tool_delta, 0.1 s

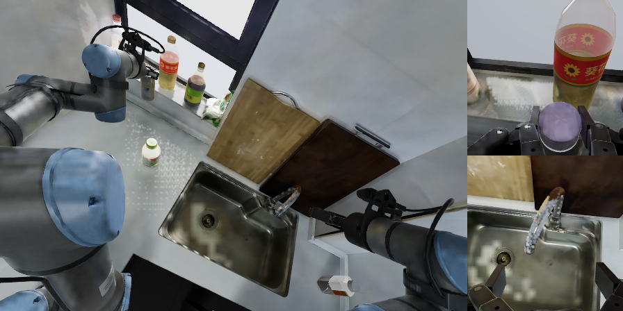R 453 436 140, 10 89 44, 97 0 -23, 88. L -145 548 681, 19 58 80, 97 0 -23, 39. Camera 695, 31 79 53, 93 -37 0

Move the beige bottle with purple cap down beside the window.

L463527502500500500461
